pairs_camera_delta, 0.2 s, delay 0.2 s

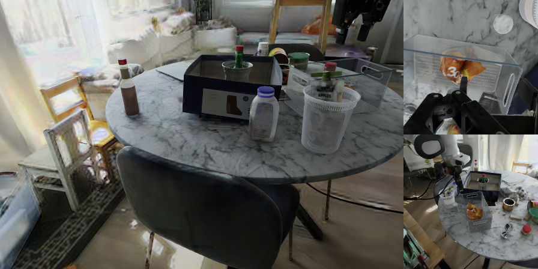R 372 -235 636, 2 81 58, -94 21 -27, 66. Camera 358, -3 -86 -51

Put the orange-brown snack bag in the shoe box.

position x=+26 y=-22 z=+50 rotation rx=-4.0 ry=+17.9 rz=+10.5 grip=+20
